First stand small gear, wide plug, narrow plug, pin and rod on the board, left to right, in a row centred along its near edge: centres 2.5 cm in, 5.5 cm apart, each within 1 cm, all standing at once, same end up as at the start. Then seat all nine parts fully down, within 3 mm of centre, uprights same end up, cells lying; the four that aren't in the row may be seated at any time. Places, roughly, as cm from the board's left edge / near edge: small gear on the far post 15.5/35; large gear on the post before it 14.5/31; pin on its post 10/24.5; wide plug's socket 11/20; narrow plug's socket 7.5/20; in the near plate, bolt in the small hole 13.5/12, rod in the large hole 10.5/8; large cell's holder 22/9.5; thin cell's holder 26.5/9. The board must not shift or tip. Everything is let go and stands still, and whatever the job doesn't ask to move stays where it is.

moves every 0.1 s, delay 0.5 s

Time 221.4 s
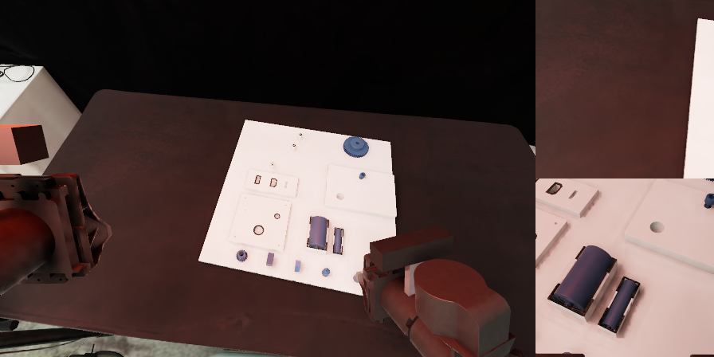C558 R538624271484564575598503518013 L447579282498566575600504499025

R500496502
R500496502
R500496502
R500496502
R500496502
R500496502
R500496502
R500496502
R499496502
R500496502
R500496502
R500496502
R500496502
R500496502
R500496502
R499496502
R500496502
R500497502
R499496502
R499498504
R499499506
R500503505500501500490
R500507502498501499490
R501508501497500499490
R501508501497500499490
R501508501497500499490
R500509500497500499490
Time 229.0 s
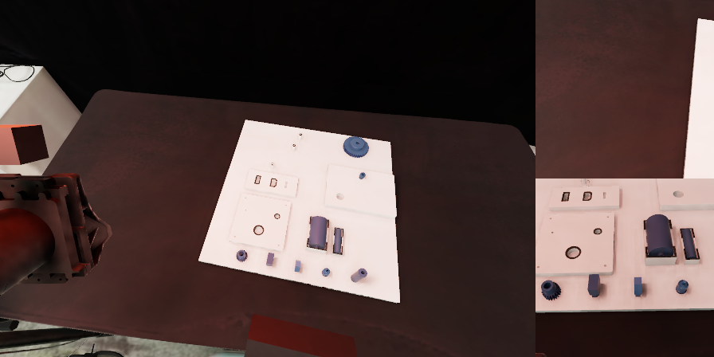C558 R500614251517560578596506474030 L447579282498566575600504499025

R501508497
R501508497
R501508497
R501508497
R501508497
R501508497
R501507497
R500505498
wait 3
R496502512500496499500
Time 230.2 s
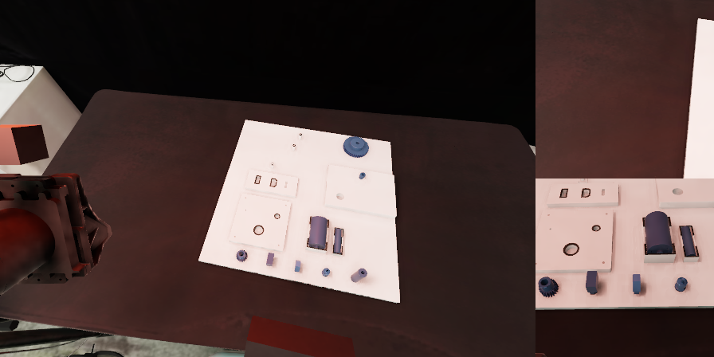C558 R501615250518560578596504474030 L447579282498566575600504499025

R492503524499492499500
R489502532499488497500
R492502536497486494500
R489502535497484493500
R491501525497486494500
R486496527498485496500
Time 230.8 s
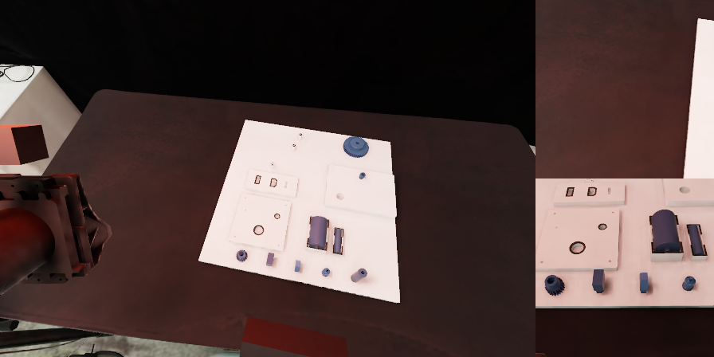C558 R496615253513559580597510477030 L447579282498566575600504499025

R480490533500484499500
R476487541501484500500
R482488533500486499500
R481489534500485499500
R479489537501484500500
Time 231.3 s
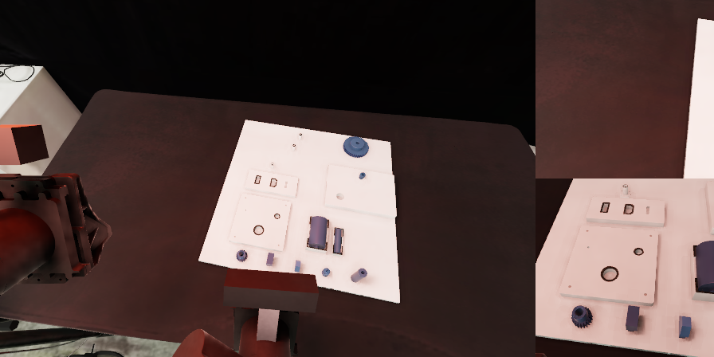C558 R493618265504558581599506490030 L447579282498566575600504499025

R478489540501484500500
R482495534501485499500
R483500527501487500500
R489509514499490499500
R494512505499494498500
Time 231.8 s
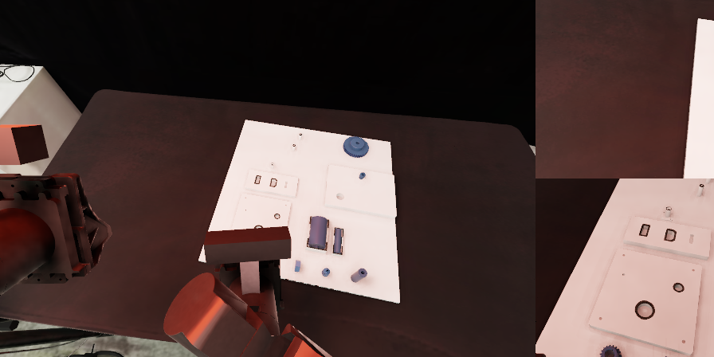C558 R486617277492557582600507505030 L447579282498566575600504499025

R498512501499497499500
R500512498
R504515496498499498500
R505516496497499497500
R503514497497499498500
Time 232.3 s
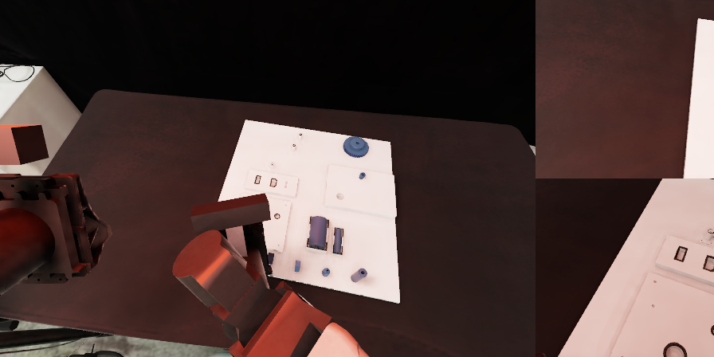C558 R482621284483558580598505517030 L447579282498566575600504499025

R501512498
R500512497
R500513497
R500513496
R499510497
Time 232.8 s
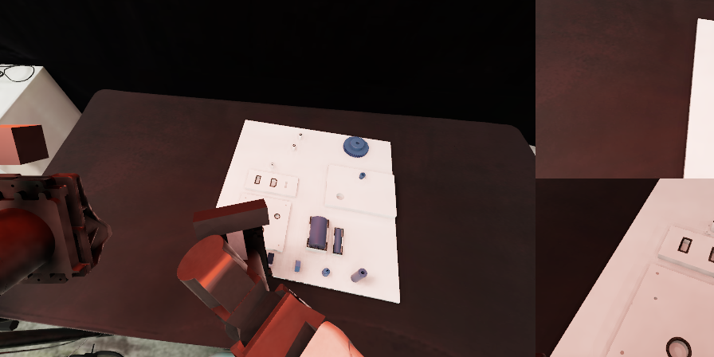C558 R483624284484559579598504517030 L447579282498566575600504499025

R499506497
R499504498
R499503499
R499503498
R499503499
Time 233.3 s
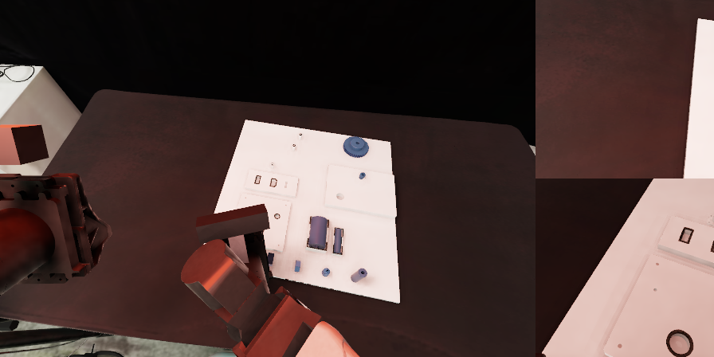C558 R483628283484559579598504517030 L447579282498566575600504499025

R499503499
R499503498
R499503498
R499503498
R499503499
R499503499
R499503499
R499503499
R499503499
R499502499
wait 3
R499500499499500500470
R499500499500500500470
R499500499500500500484
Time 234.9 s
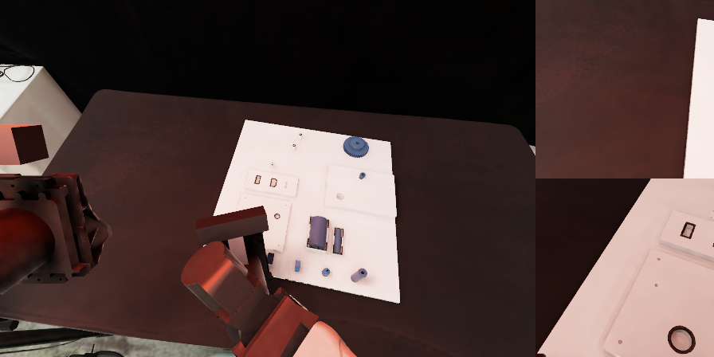C558 R483628283484559579598503517030 L447579282498566575600504499025

R500500500500500500489
R500500500500500500489
R500500499500500500489
hold
hold
hold
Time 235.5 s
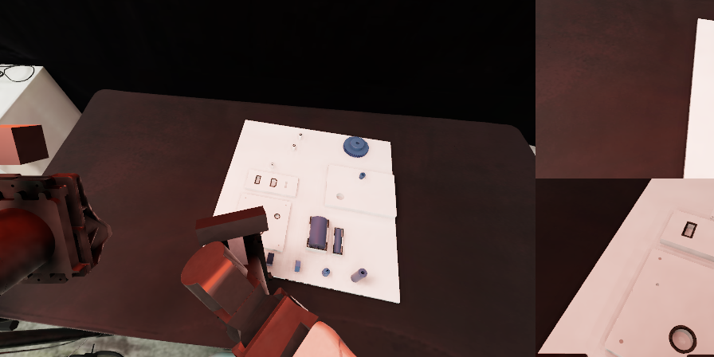C558 R483628283484560579598504518012 L447579282498566575600504499025

hold
R499491501501500502490
R499481502503500503490
R498474502504500505490
R498466503505500506490
R498447510506500507490
R497430517507499508490
R503440530506499506490
R507452542507499505490
R516469542505499501490
R520476542505499500490
R517478543505498500490
R517479547506497500490
R513481538505497501490
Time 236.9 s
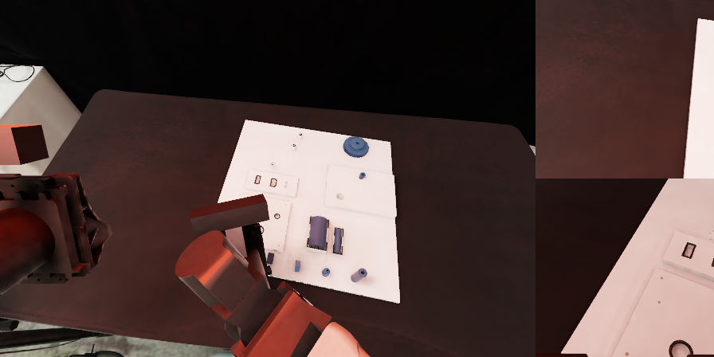C558 R483618287480557580598507519012 L447579282498566575600504499025

R515480538505497500490
R515479541506497500490
R518478548507498500490
R516481538506498500490
R518482538505498500490
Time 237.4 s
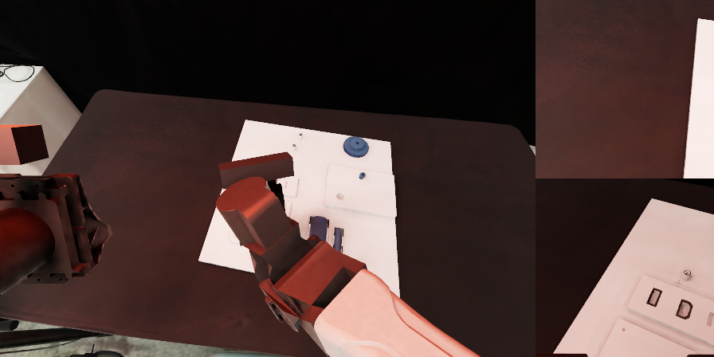C558 R491615301482555581598506518012 L447579282498566575600504499025

R518481540505497500490
R521480546505498500490
R526481548505498499490
R527481548505498499490
R525482547505497499490
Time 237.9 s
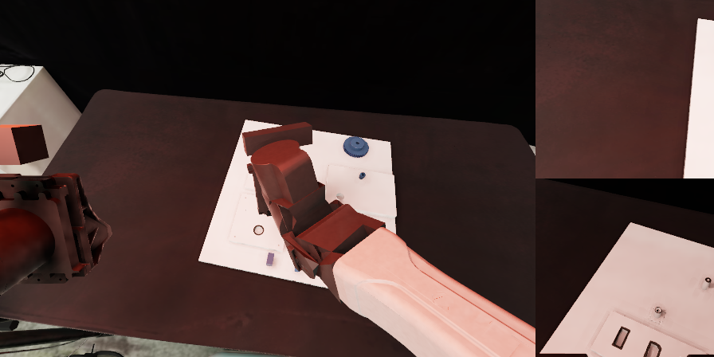C558 R497614313480553582598506520012 L447579282498566575600504499025

R518483534505498499490
R518483533505498499490
R520482537505498499490
R524480544506498499490
R531481547506498499490
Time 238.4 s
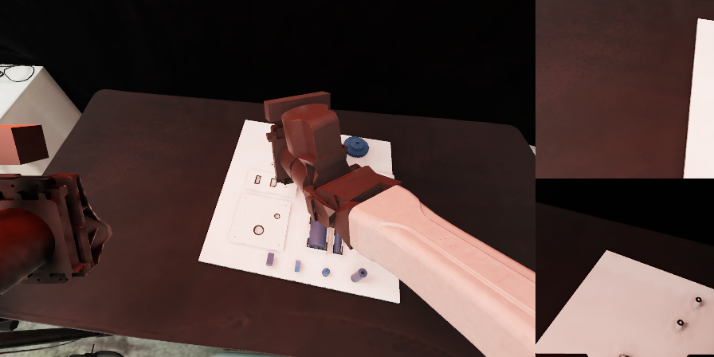C558 R505612329479551583598506521012 L447579282498566575600504499025

R532482547506499499490
R529482545506498499490
R525486541505498499490
R522490539505498499490
R514502526503499499490
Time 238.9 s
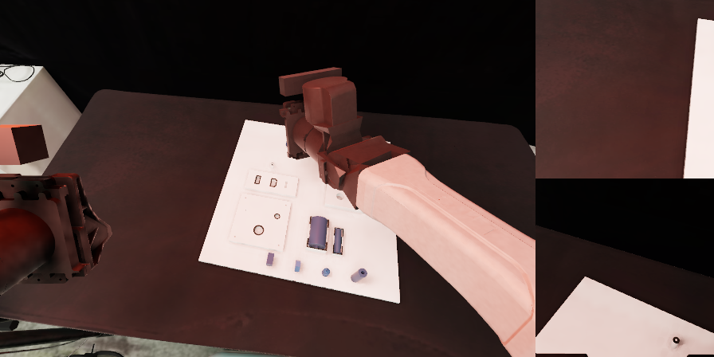C558 R511611342478549585597505522012 L447579282498566575600504499025

R507510513501499499490
R502513505499500499490
R502510504499500499490
R503507504
R503503504
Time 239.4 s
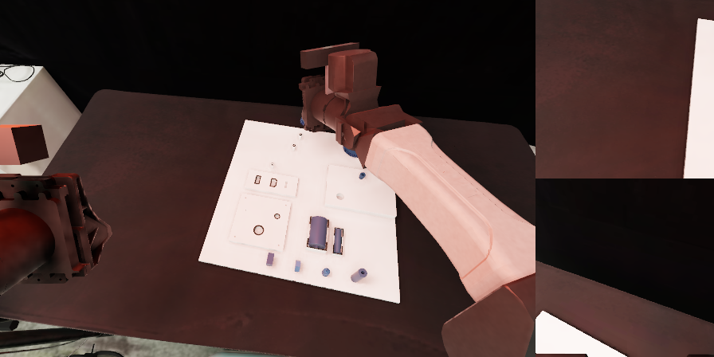C558 R519611357478547586597505523012 L447579282498566575600504499025

R502502504501501499490
R502505502
R501509502
R501511501499501499490
R500514501
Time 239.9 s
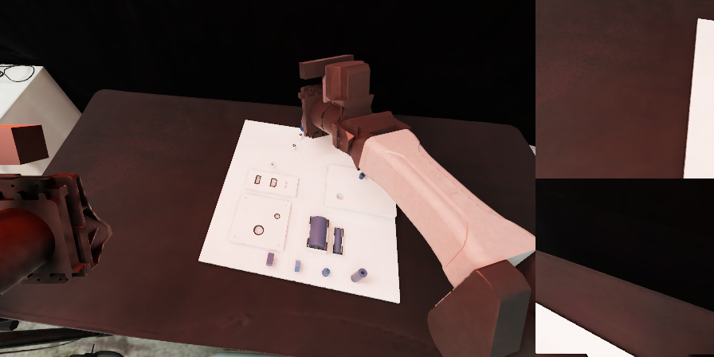C558 R519617357478549584597505523012 L447579282498566575600504499025

R501514500
R502512500
R502508500
R503505501
R503504502
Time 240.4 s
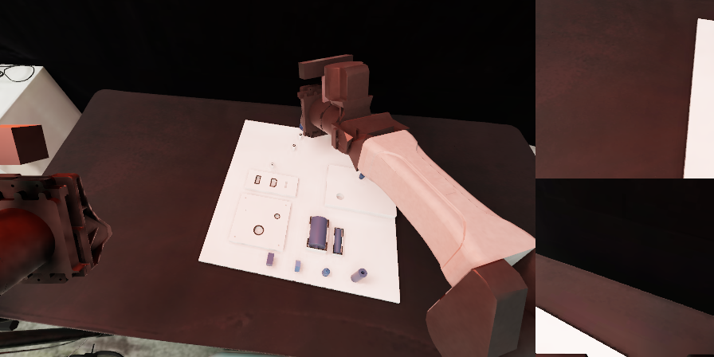C558 R518618357477549584597505523011 L447579282498566575600504499025

R503504502
R503504502
R503504502
R503503502
R503502502
R502500502
R502500502
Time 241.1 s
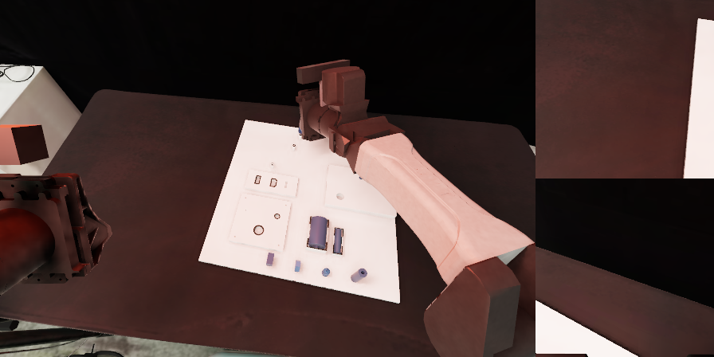C558 R518620357477550584597505524011 L447579282498566575600504499025

R502499502
R502498502
R502498502
R502498502
R502498502
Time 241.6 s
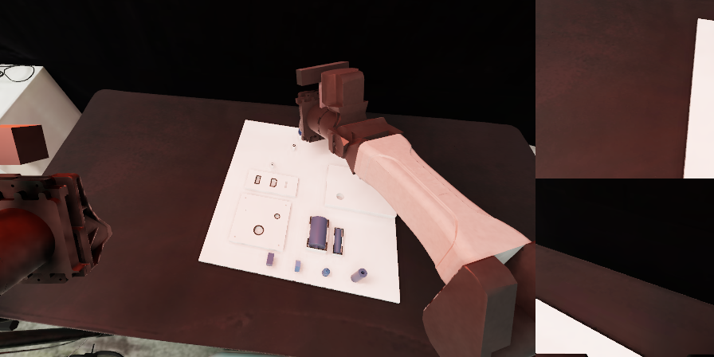C558 R518621357477550583597505523011 L447579282498566575600504499025

R502498502
R502498502
R502498502
R502498502
R501497501
R501496501
R501496501
R500496501
R500496501
R499497503
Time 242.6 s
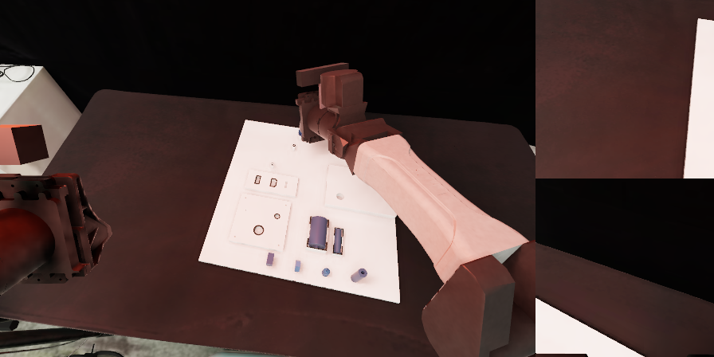C558 R518622357478551583597504523011 L447579282498566575600504499025

R498497505502500501490
R498500505
R499502503
R499501502500500500490
R500504500
R500506500
R500506500
R500506500499500500490
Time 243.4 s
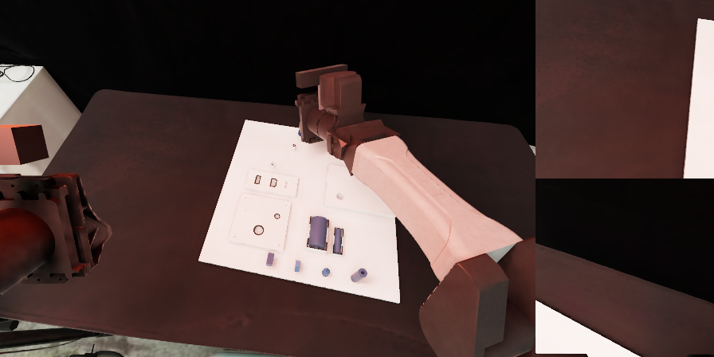C558 R518623358478550584597504523011 L447579282498566575600504499025

R500509499
R500511498498500499490
R500514498497500499490
R500516498497500499490
R500518498496500499490
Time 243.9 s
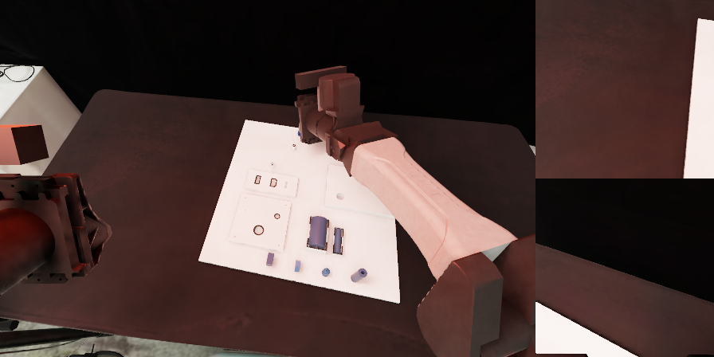C558 R518624358478550584597504523011 L447579282498566575600504499025

R500500500500500500490
hold
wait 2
R500512497498500499490
R500520496496500499490
R500523496495500499490
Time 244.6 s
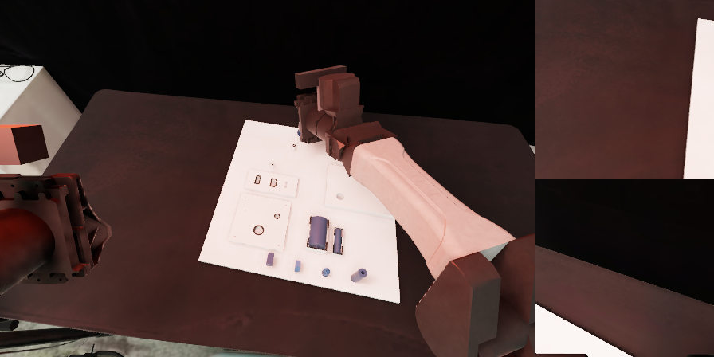C558 R518624359478549584597504523011 L447579282498566575600504499025

R498522496496500499490
R497522496496499499490
R497522496496499499490
R497523496496499499490
R497523497496499499490
R496523497497499499490
R496526497496499499490
R497531496495499499490
R497533495494499499490
R498537493493499498490
R498538493493499498490
R498541492492499498490
R498544491491499498490
R499546490490499498490
R499546490491499498490
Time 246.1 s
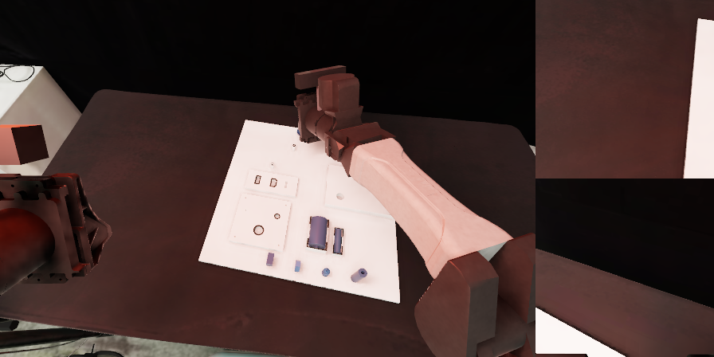C558 R518624359478548585597504523012 L447579282498566575600504499025

R499545490490499498490
R499546489490499497490
R499545489490499497490
R499545489490499497490
R499545489490499498490
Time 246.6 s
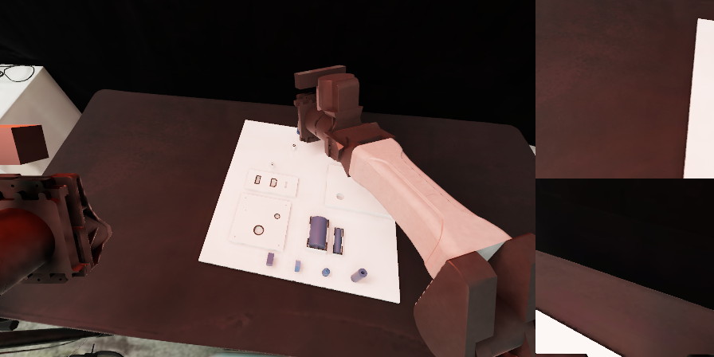C558 R518624360478548585597504523011 L447579282498566575600504499025

R499545489490499498490
R499545488490499498490
R500525492494499498490
R500506495498500500490
R500487498501500501490
R500468500504500502490
R500459499506500502490
R500449499507500502490
R500449499507500502490
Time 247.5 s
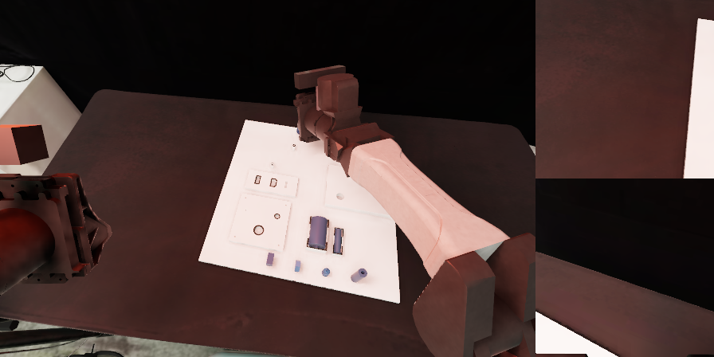C558 R517624360478547586597504522011 L447579282498566575600504499025

R500449499507500502490
R506437500508499502490
R512425500508498501490
R510428502509498501490
R511431499509498501490
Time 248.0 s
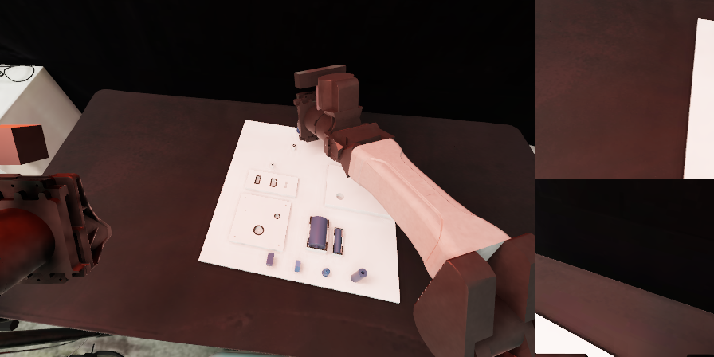C558 R517622360478546586597504522011 L447579282498566575600504499025

R516444492505498500490
R513469492502498500490
R509490494500499500490
R504506496498499500490
R502509496
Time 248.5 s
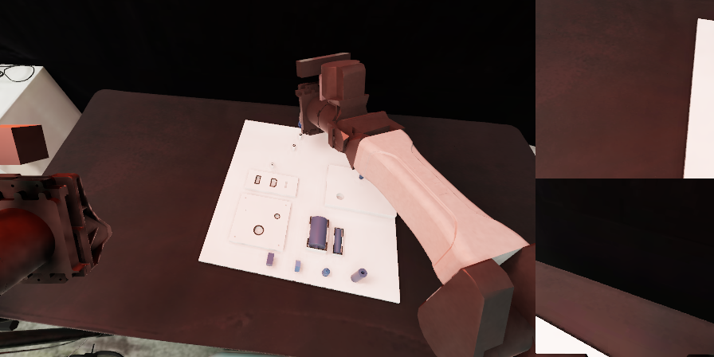C558 R518615359478546586597504523011 L447579282498566575600504499025

R499508498498499500490
R499513497497499500490
R500513498
R500516498497500500490
R499519498496500500490
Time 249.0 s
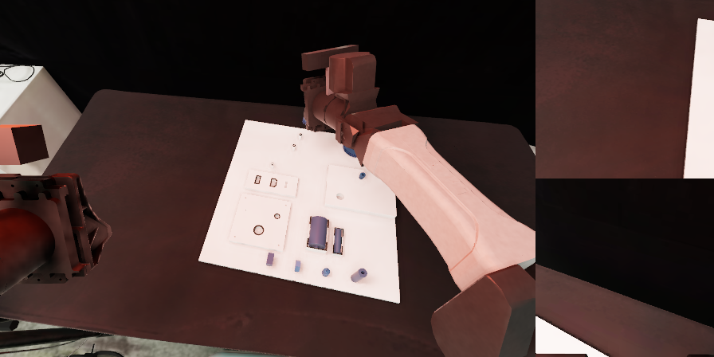C558 R520613358479547586597503522011 L447579282498566575600504499025

R499521497496500500490
R498519497496500500490
R497516497497500500490
R496514497
R497512497
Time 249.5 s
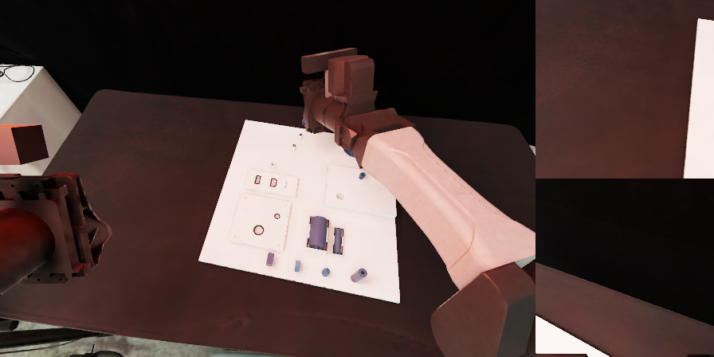C558 R520615358479547585597503522011 L447579282498566575600504499025

R497511497
R498510497
R498510497
R498509497
R498509497
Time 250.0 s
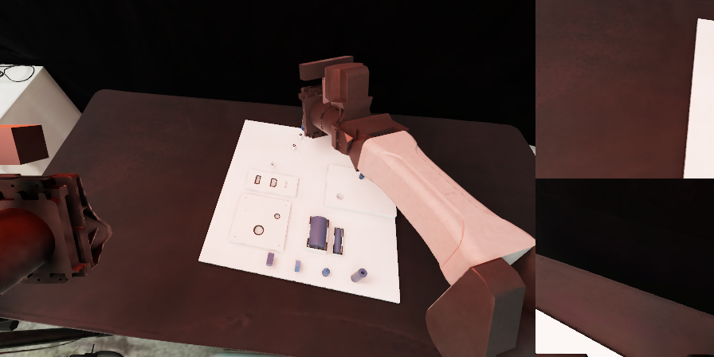C558 R519619358479549585597503522011 L447579282498566575600504499025

R498509497
R498509497
R499508497
R499505498
R499502499
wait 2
R500502501
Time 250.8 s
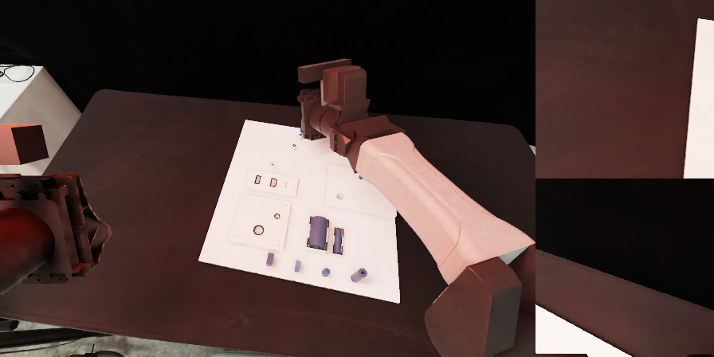C558 R519621357479550584597504522011 L447579282498566575600504499025

R499503502
R499505503
R499503504501500501490
R499500504
R499500503
R500505501500500500490
R500509499
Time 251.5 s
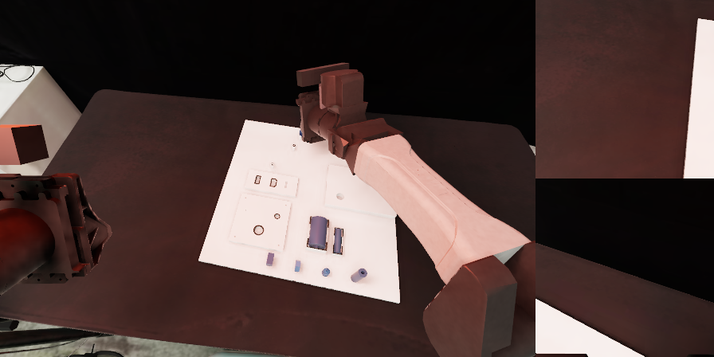C558 R519623357479552583597504522011 L447579282498566575600504499025

R500509499498499499490
R500510499
R500512499497499499490
R500515499497499499490
R500500500500500500490
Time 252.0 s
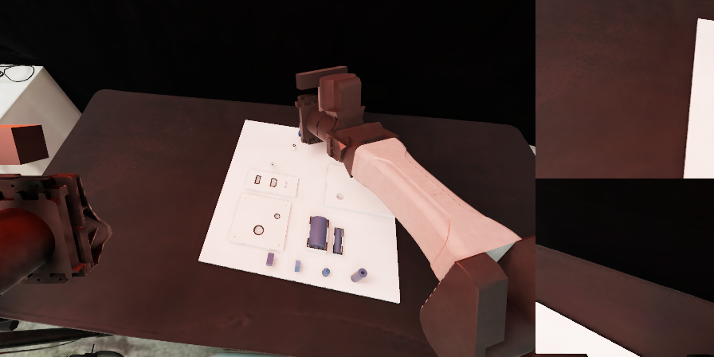C558 R518624358479550584597504522012 L447579282498566575600504499025

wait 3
R499508498498500499490
R499515497497500499490
R497514498
R496514498
R496514499498499500490
R496514500
R496515500499499500490
R496515501
R497519499
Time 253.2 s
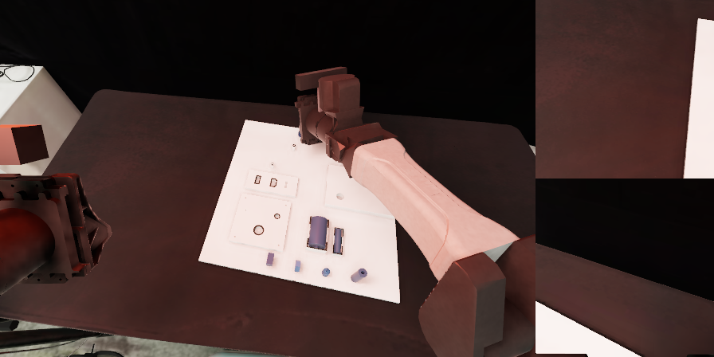C558 R518624358480550584598504521012 L447579282498566575600504499025

R500517499497499499490
R500514497497499500490
R500515497496499499490
R500517496496499499490
R500519496496499499490
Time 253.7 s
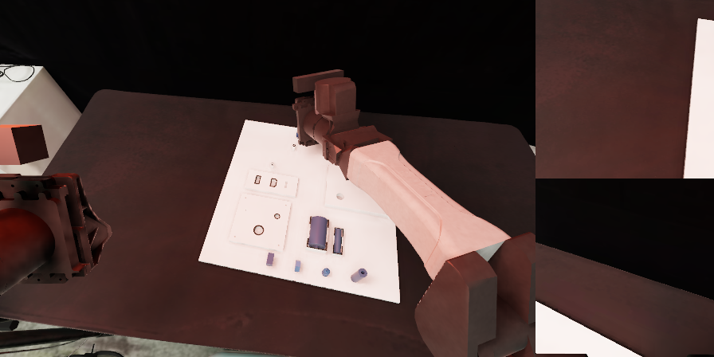C558 R517627358480549584598504521012 L447579282498566575600504499025

R501522495495499499490
R501524495494499499490
R501524495495499499490
R501523495495499499490
R501524495495499499490
R501524495495499499490
R501524495495499499490
R501524495494499499490
R501524495495499499490
R501522495495499499490
R501523495495499499490
R500507498498499500490
R499491500501500500490
R500491500501500500518
R500491500501500500518
R498477502504500501517
R497463505507499502500
R497452505509499503500
R498442505511500503500
R498442505510500503500
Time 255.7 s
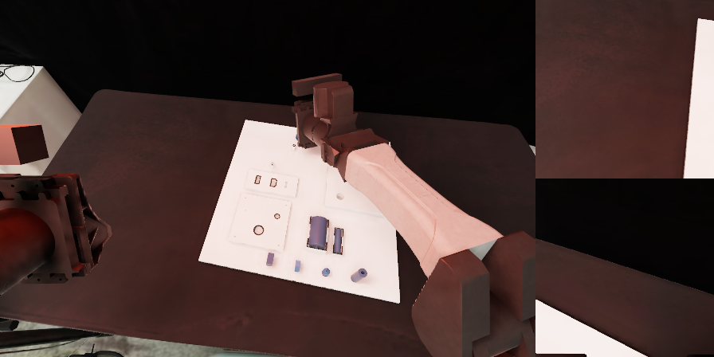C558 R517628359480550584598504521031 L447579282498566575600504499025

R498443503509500503500
R507438499507501502500
R517434495504502501500
R526426490506502501520
R522427496509502502520
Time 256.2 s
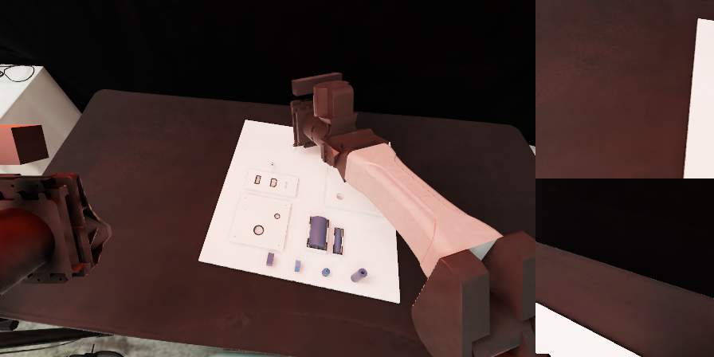C558 R517628359480548585598504521028 L447579282498566575600504499025

R529427493510502502509
R536430490510503502500
R531441491508503502500
R534443490508503501500
R536445486507502501500
